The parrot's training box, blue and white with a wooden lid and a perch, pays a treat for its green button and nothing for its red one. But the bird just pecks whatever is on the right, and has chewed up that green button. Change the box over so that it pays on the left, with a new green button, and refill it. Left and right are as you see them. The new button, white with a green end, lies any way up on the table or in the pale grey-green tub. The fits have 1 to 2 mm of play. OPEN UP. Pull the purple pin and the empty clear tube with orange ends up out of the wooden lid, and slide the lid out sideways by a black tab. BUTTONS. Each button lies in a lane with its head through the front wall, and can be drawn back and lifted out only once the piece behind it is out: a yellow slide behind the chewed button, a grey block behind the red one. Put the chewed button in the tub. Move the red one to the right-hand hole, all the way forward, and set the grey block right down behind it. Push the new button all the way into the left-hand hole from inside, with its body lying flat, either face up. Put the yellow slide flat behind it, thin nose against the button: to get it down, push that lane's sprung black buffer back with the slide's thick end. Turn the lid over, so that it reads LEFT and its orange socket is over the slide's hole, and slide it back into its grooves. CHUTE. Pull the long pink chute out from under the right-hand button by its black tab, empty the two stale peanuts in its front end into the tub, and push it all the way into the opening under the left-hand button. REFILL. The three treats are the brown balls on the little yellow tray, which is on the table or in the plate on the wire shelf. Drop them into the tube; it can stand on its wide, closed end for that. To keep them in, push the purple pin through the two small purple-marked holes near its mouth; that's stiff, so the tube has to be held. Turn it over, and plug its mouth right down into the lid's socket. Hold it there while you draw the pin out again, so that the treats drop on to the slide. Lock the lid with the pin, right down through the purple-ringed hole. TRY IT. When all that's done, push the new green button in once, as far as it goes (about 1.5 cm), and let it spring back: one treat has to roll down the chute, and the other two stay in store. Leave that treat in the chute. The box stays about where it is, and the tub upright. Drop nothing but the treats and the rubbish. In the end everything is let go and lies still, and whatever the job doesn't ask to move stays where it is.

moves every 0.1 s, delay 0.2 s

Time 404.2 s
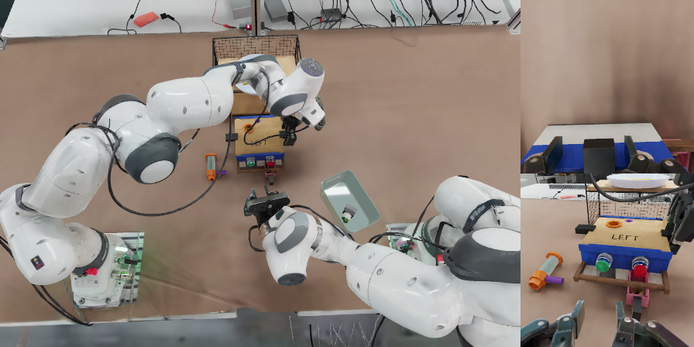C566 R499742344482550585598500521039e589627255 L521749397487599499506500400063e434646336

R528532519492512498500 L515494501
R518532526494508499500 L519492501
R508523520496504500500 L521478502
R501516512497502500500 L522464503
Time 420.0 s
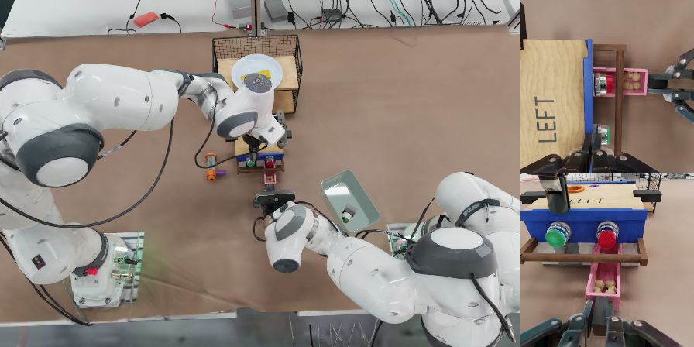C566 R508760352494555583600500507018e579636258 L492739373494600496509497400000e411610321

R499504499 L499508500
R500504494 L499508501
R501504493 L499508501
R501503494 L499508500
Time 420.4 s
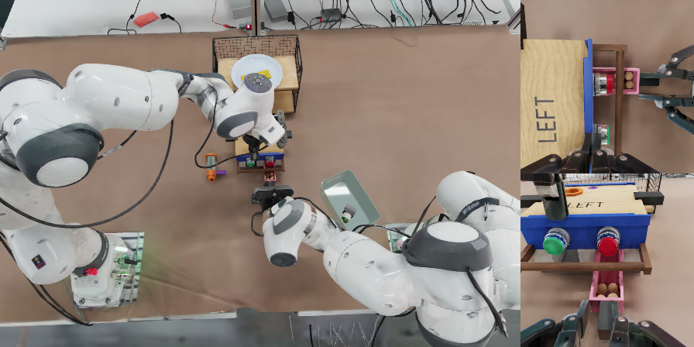C566 R507759355495556583600501506026e577636260 L492739373494600496509497400000e411610321

R502502495 L499508501
R502501497 L499508501
R502501499 L499508500
R502501500 L499508501
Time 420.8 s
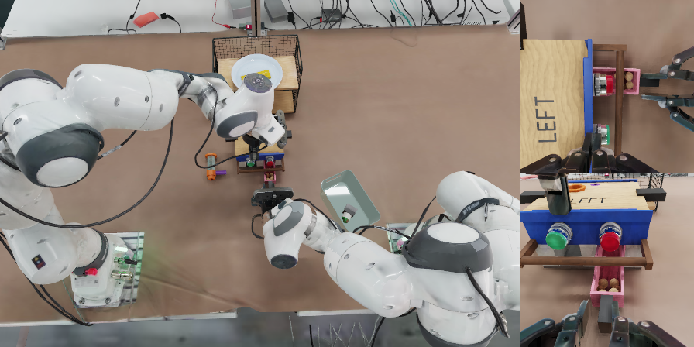C566 R506760353494557582600500507026e578636259 L492739373494600496509497400000e411610321

R502501502 L499508501
R502501503 L499508500
R502500503 L499508501
R501500503 L499508501
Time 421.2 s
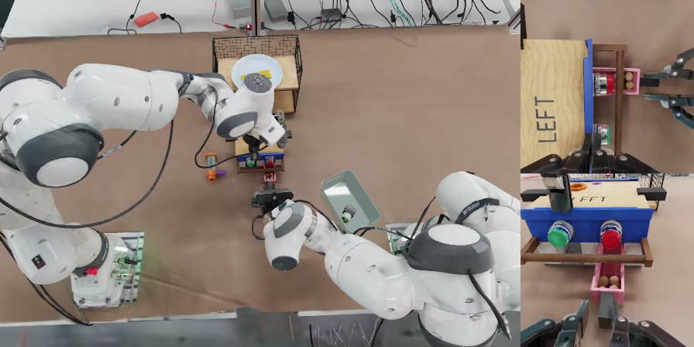C566 R507760353494557582600500508026e578636259 L492739373494600496509497400000e411610321

R500500502 L499508500
R500500502 L499508500
L499508501
L499508500
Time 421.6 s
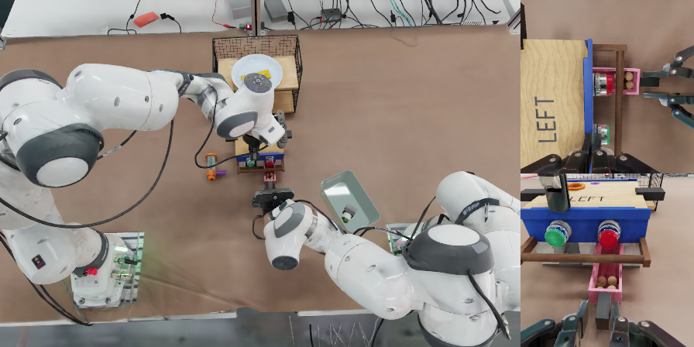C566 R507760353494556582600499508026e578636259 L492739373494600496509497400000e411610321

L499508501
L499508501
L499508500
L499508500
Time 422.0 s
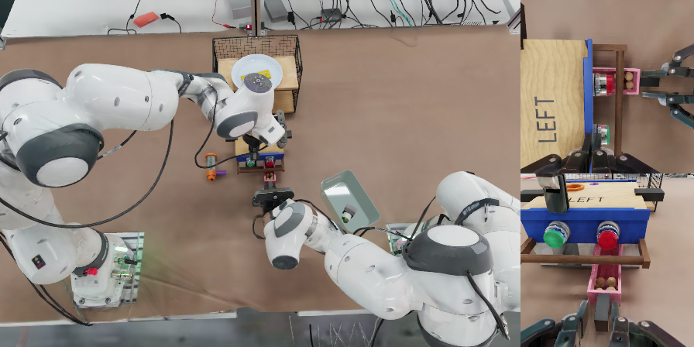C566 R507760354494556583600500507026e578637259 L492739373494600496509497400000e411610321

L499508501
L499508501
L499508501
L499508500
L499508500
R501501500496502500500 L499508500
R503501500492503499500 L499508500
R503502500492503499500 L499508500
R503501499493502499500 L499508500
R503500497494501498500 L499508500
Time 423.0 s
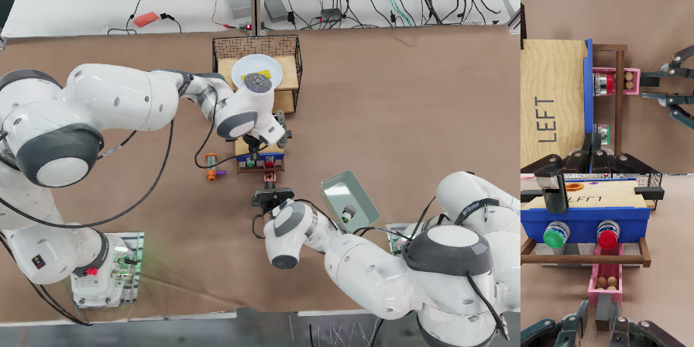C566 R507761354494557582600501507026e578637259 L492739373494600496509497400000e411610321

R503499495495501498500 L499508501
R503498494495501498500 L499508501
R503498494495501498500 L499508501
R503498494495501498475 L499508500
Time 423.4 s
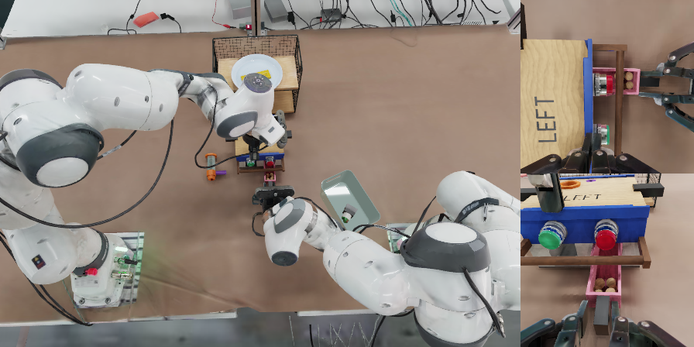C566 R507761355494558581600501506026e577636260 L492739373494600496509497400000e411610321

R503499495496501498475 L499508500
R504499497497501499475 L499508500
R501499497499501500486 L499508500
R501500498500500500486 L499508500
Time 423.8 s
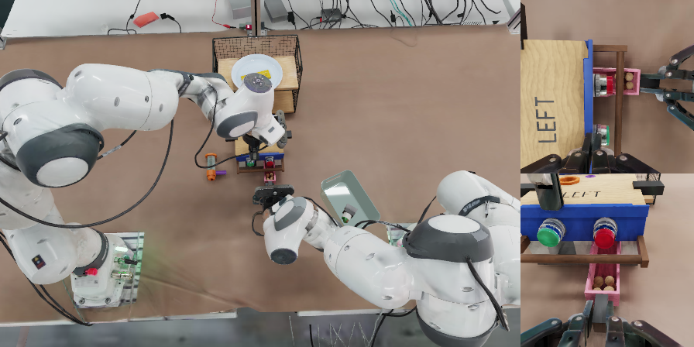C566 R508761354496561579600500506015e577634262 L492739373494600496509497400000e411610321

R502502499501500500486 L499508500
R501502500 L499508500
L499508500
L499508500
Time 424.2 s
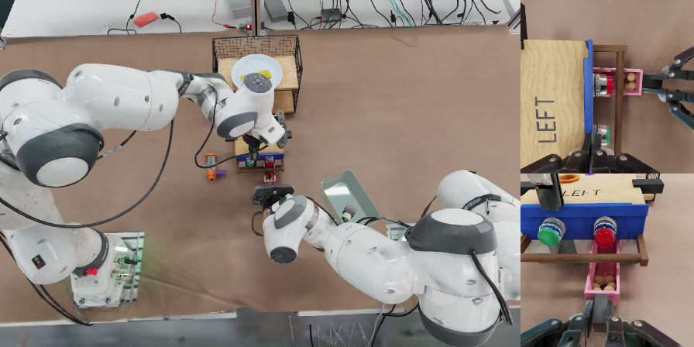C566 R508761353496563578600500505015e578632264 L492739373494600496509497400000e411610321

R500500502 L499508500
R500500502 L499508500
R500500502 L499508500
R500500502 L499508500
R500500502 L499508500
R500500502 L499508500
R500500502 L499508500
R500499502 L499508500
R499499502 L499508500
R499498502 L499508500
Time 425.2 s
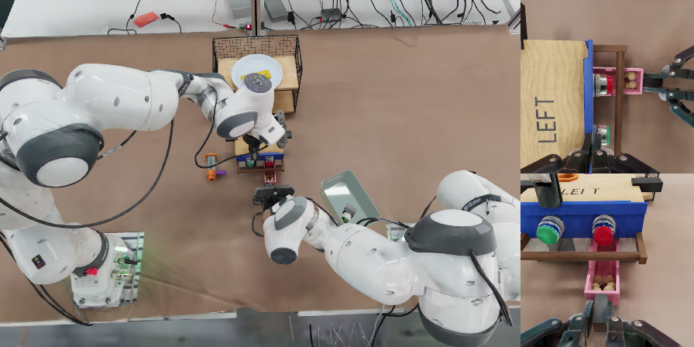C566 R508761353496562578600500505015e578632263 L492739373494600496509497400000e411610321

R499498502 L499508500
R499498503 L499508500
R499498502 L499508500
R499498502 L499508500
R499499501 L499508500
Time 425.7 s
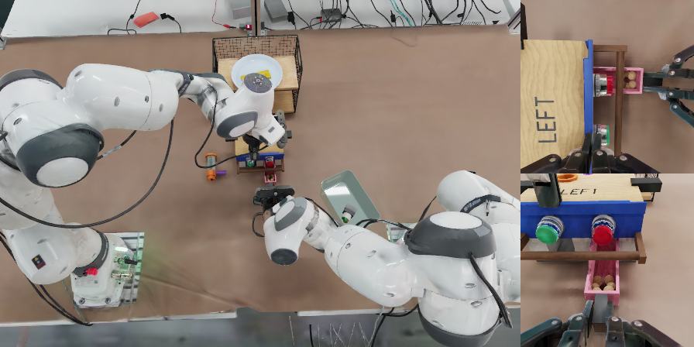C566 R508761353496562578600500505015e578633263 L492739373494600496509497400000e411610321

L499508500
R499500496 L499508500
R499500492500498500490 L499508500
R499500492 L499508500
R499500490 L499508500
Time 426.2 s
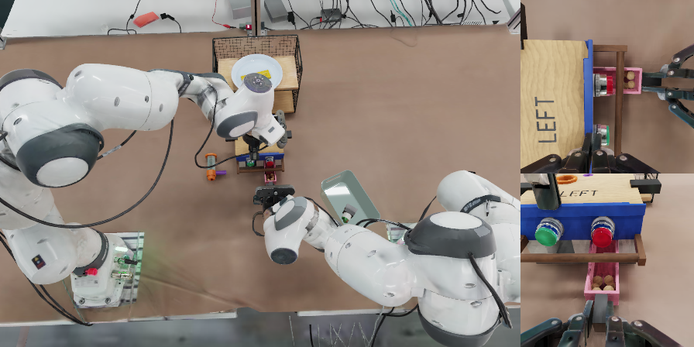C566 R508761353496562579600500505015e578633263 L492739373494600496509497400000e411610321

R499500490500498499490 L499508500
R499500491 L499508500
R499500490500498499490 L499508500
R499501488 L499508500
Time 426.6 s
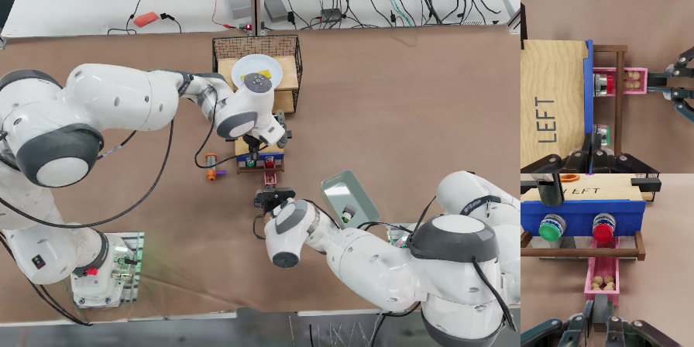C566 R508761351495561579600500506015e579633261 L492739373494600496509497400000e411610321

R499501488500497500490 L499508500
R498500489 L499508500
R498500492 L499508500
R498500495 L499508500
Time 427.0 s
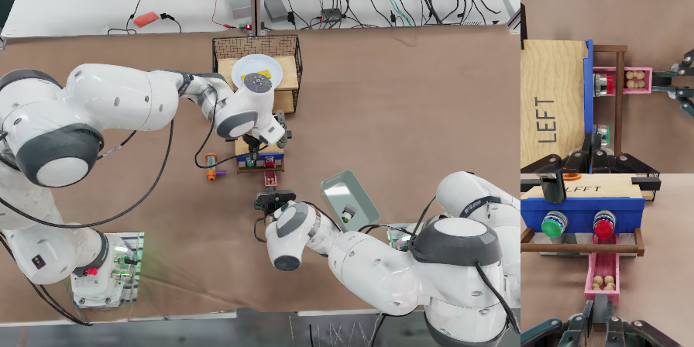C566 R509761349494561579600500507015e579633260 L492739373494600496509497400000e411610321

R497500497 L499508500
R497500498 L499508500
R497500498 L499508500
R497500498 L499508500
R497500498 L499508500
R497500498 L499508500
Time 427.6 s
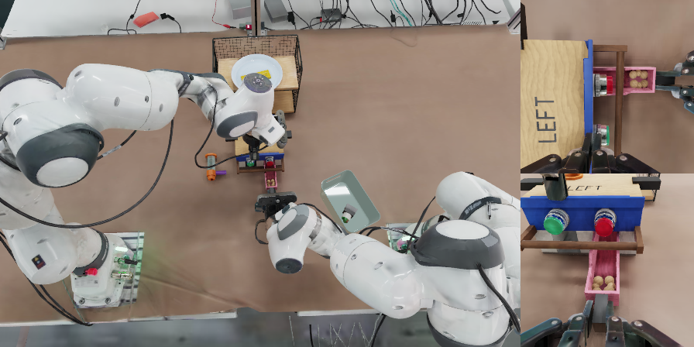C566 R509761348494561579600500508015e580633259 L492739373494600496509497400000e411610321

R497500498 L499508500
R497500498 L499508500
R497500498 L499508500
R497500498 L499508500
R497500494 L499508500
R498500490 L499508500
R498501485 L499508500
R499501483 L499508500
R500501479 L499508500
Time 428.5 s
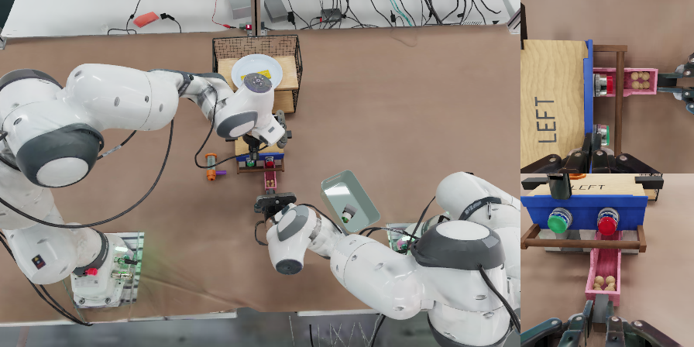C566 R508761347493561579600500510015e580633259 L492739373494600496509497400000e411610321

R500501474 L499508500
R499501470 L499508500
R499500468 L499508500
R499500468 L499508500
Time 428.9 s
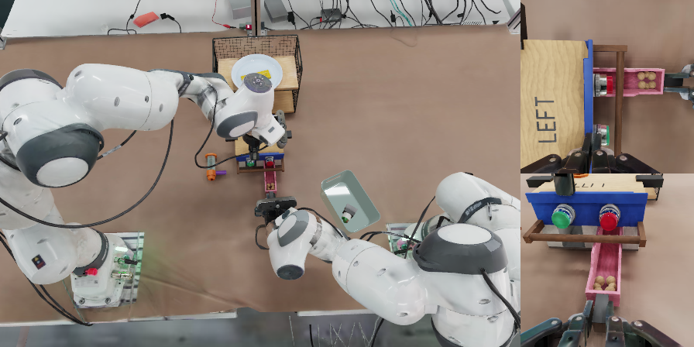C566 R509761344492560580599500510015e582633258 L492739373494600496509497400000e411610321

R498499468498502500490 L499508500
R498499467498502500490 L499508500
R498499465498502500490 L499508500
R499499466 L499508500
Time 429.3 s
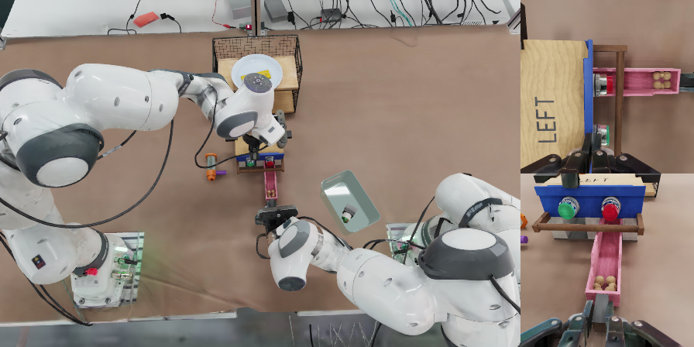C566 R509762337492559580599500511015e584632256 L492739373494600496509497400000e411610321

R499499468 L499508500
R499498472 L499508500
R499498479 L499508500
R499498482 L499508500
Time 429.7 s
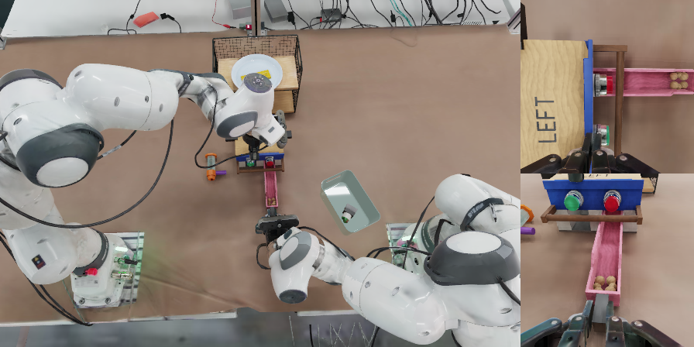C566 R509762330492560580599500510015e586631254 L492739373494600496509497400000e411610321

R499498483 L499508500
R499499482 L499508500
R499499480 L499508500
R499499479 L499508500
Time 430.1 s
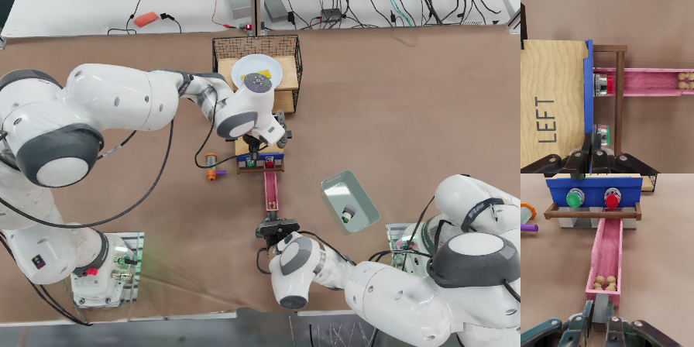C566 R509762327492560580599500510015e587630254 L492739373494600496509497400000e411610321

R499499481 L499508500
R499498484 L499508500
R502498489499503499490 L499508500
R507499496499504498490 L499508500
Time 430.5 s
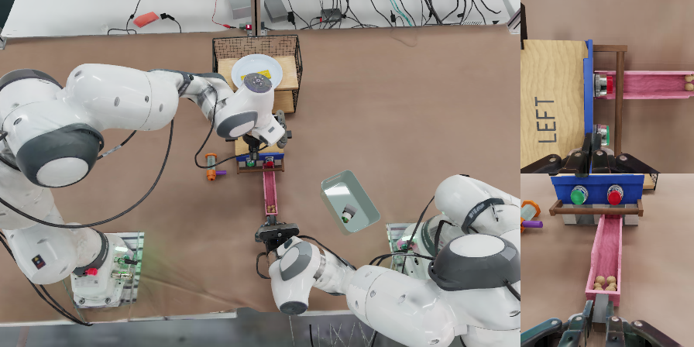C566 R508762323490560580599501511015e588630253 L492739373494600496509497400000e411610321

R510500499499504498490 L499508500
R511500499499505497490 L499508500
R510500499499504497490 L499508500
R507500499499503498490 L499508500
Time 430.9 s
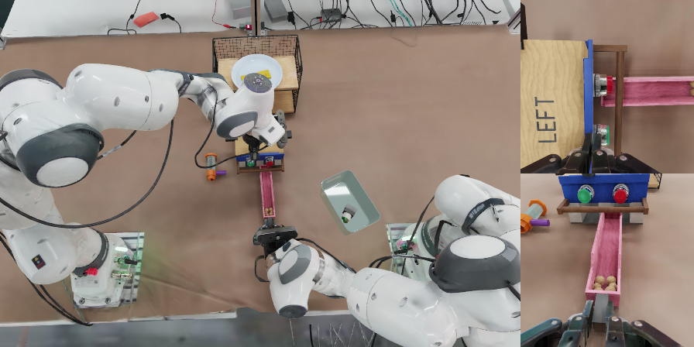C566 R507761321490560579599502512015e588630253 L492739373494600496509497400000e411610321

R503500499 L499508500
L499508500
L499508500
L499508500
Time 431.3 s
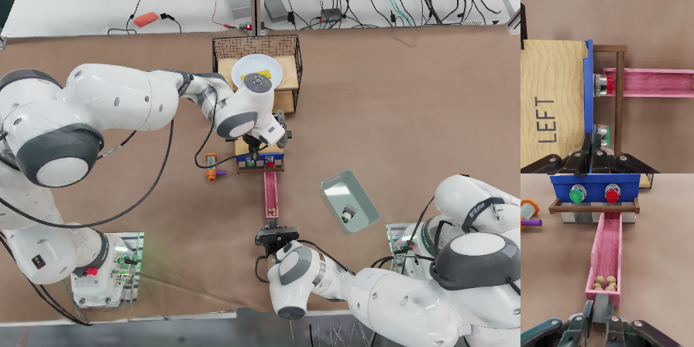C566 R509761321493560579600500508015e588629254 L492739373494600496509497400000e411610321

L499508500
L499508500
L499508500
L499508500
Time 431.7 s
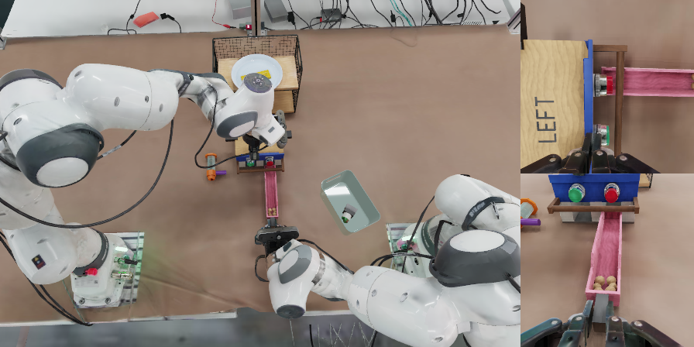C566 R509761321494561579600500508015e588629254 L492739373494600496509497400000e411610321

L499508500
L499508500
R501499486 L499508500
R503498471 L499508500
R502497472 L499508500
R505493465 L499508500
R508490462 L499508500
R507491470 L499508500
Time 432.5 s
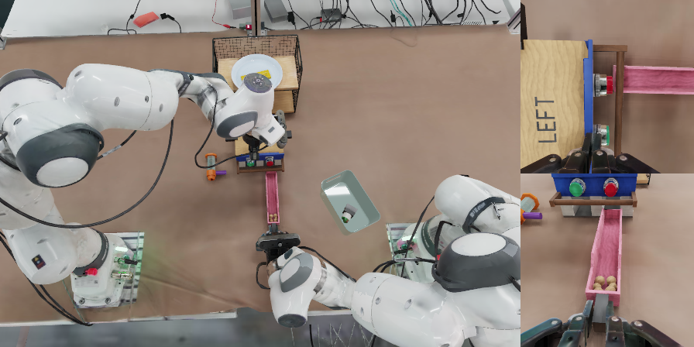C566 R510762315494561579600499508015e590628253 L492739373494600496509497400000e411610321

R521482479505500496490 L499508500
R534473490510500491490 L499508500
R547466502514500486490 L499508500
R556463510515499483490 L499508500
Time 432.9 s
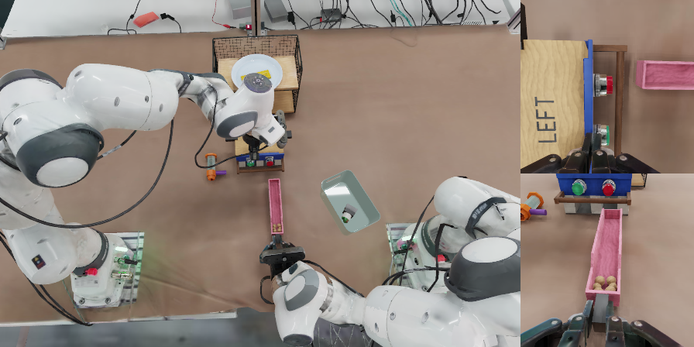C566 R514759306495558581600497509015e594626252 L492739373494600496509497400000e411610321

R560463516515500482490 L499508500
R561463520515500481490 L499508500
R559462522515501480490 L499508500
R558462523515501480490 L499508500
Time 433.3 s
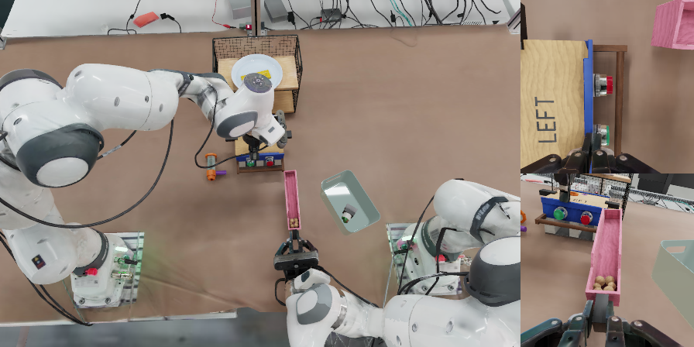C566 R529748309505543590598479505015e600622251 L492739373494600496509497400000e411610321

R556462523514502480490 L499508500
R556462522514502480490 L499508500
R556462522514503480490 L499508500
R557462521514504480490 L499508500
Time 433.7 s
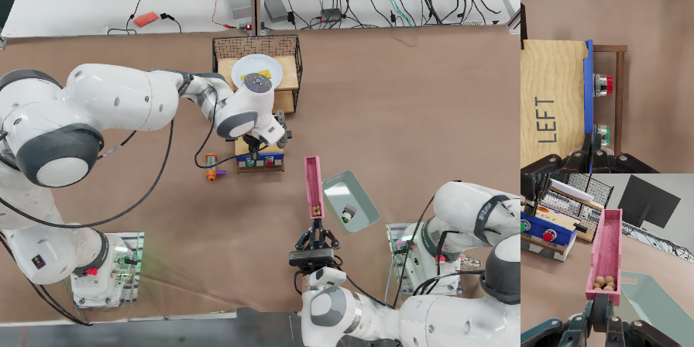C566 R546737316515525596591458497015e604619253 L492739373494600496509497400000e411610321

R558463521513505480490 L499508500
R558463520513505480490 L499508500
R558464521512506480490 L499508500
R557464521512507479490 L499508500
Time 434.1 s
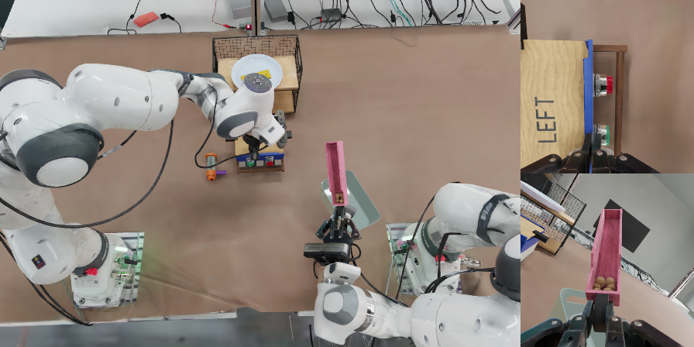C566 R563725323524506597579442483015e607616254 L492739373494600496509497400000e411610321

R540475515501506463490 L499508500
R523485509489506448490 L499508500
R510494504479507437490 L499508500
R504498503475508432490 L499508500
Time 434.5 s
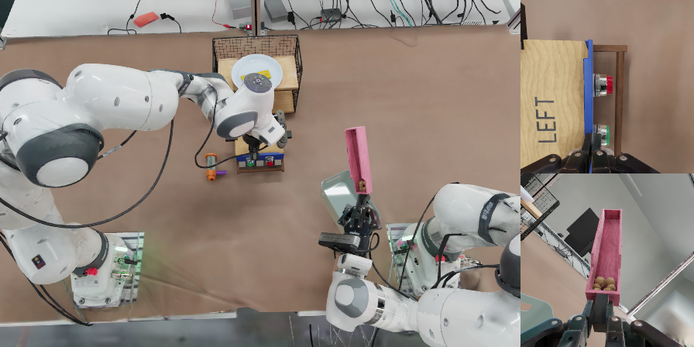C566 R577716329531488594556422472015e608615255 L492739373494600496509497400000e411610321

R501498504474509430490 L499508500
R498497505474508429490 L499508500
R495497505474507429490 L499508500
R493497504474507429490e492499507 L499508500
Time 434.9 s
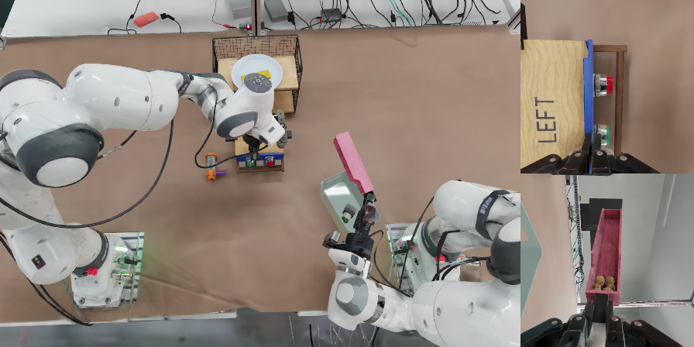C566 R580716328532487594486401491015e605613259 L492739373494600496509497400000e411610321

R492497504482503451490e496500503 L499508500
R492497503491500472490 L499508500
R493496503497498488490 L499508500
R493496503500497495490 L499508500
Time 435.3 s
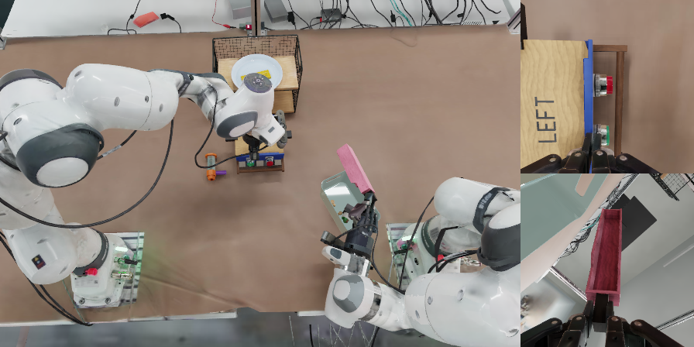C566 R580716329532489594430430516015e603612262 L492739373494600496509497400000e411610321

R493496503501497498490 L499508500
R493496503502497499490 L499508500
R493496503502497500490 L499508500
R493497503502497500490 L499508500
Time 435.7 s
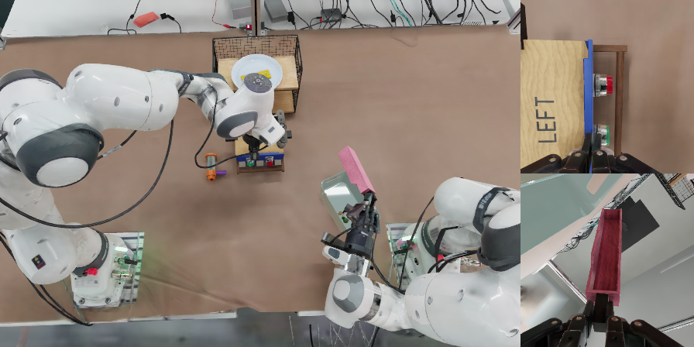C566 R580716329532489594425436518015e603612262 L492739373494600496509497400000e411610321

R495498502 L499508500
R497499501 L499508500
L499508500
L499508500
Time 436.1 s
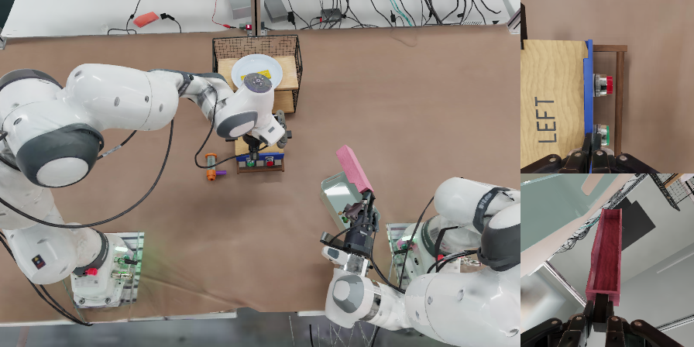C566 R579715329530488595424436516015e603612262 L492739373494600496509497400000e411610321

L499508500
L499508500
L499508500
L499508500
L499508500
R500500501508497522490 L499508500
R500500501516494545490 L499508500
R500501501522492561490 L499508500
R502502501524491568490 L499508500
